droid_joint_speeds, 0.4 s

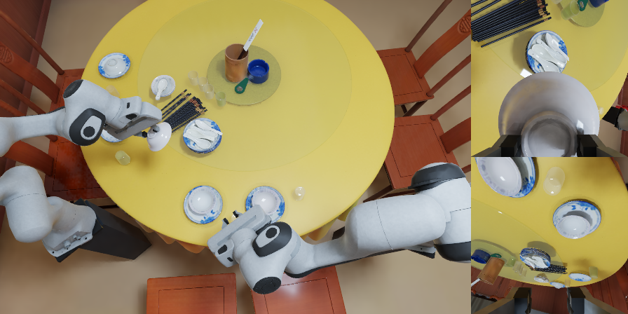R joints 47 25 -16 -101 -56 124 -40, -32 23 294, 71 35 -62, -56 80 -20, 29. L joints -14 -29 12 -155 -30 147 10, 255 309 342, -3 -53 -85, 12 -84 52, 43. Camera -225 -5 1264, 39 2 -92, 1 -100 -1

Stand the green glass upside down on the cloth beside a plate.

[-0.17, 0.16, 0.08, 0.10, 0.10, 0.16, -0.40, 0.60, 0.23, 0.04, 0.00, -0.08, 0.12, 0.02, -0.19, 0.61]
